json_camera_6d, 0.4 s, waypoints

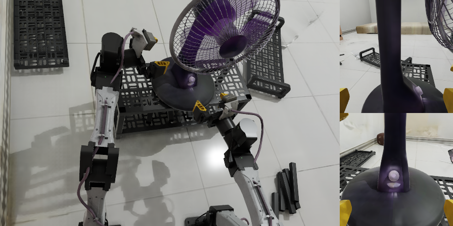R 142 -45 970, -41 -82 41, 89 -27 35, 94. L -33 -199 907, 89 -27 38, 41 84 -37, 94. Camera 1093, 23 -49 -84
{"right": {"position": [0.142, -0.045, 0.970], "rotation": [0.176, -0.510, -0.842, 0.894, -0.275, 0.353], "gripper": 0.094}, "left": {"position": [-0.033, -0.199, 0.907], "rotation": [0.221, -0.481, -0.848, 0.408, 0.836, -0.368], "gripper": 0.094}}

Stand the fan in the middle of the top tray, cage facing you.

{"right": {"position": [0.140, -0.044, 0.976], "rotation": [0.182, -0.527, -0.830, 0.891, -0.268, 0.366], "gripper": 0.094}, "left": {"position": [-0.032, -0.199, 0.910], "rotation": [0.219, -0.491, -0.843, 0.412, 0.830, -0.376], "gripper": 0.094}}
